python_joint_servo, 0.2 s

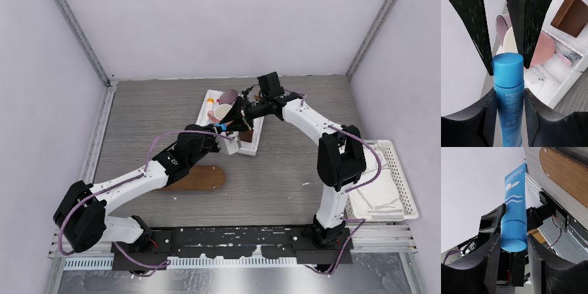R joints 23 109 86 -26 -58 62, 337 12 216, 0 92 -40, -27 -38 -88, 27. L joints -45 75 46 9 -9 53, 328 49 204, 76 -55 -34, -55 -28 -78, 29. Camera -174 14 960, 50 2 -87, -1 -100 -3
right.servo_j([0.402, 1.896, 1.503, -0.458, -1.005, 1.079])
right.gripper.move(0.027)
left.servo_j([-0.788, 1.316, 0.802, 0.155, -0.165, 0.929])
left.gripper.move(0.029)

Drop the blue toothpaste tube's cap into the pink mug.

right.servo_j([0.425, 1.890, 1.586, -0.504, -1.004, 0.459])
right.gripper.move(0.000)
left.servo_j([-0.784, 1.312, 0.803, 0.156, -0.175, 0.931])
left.gripper.move(0.000)
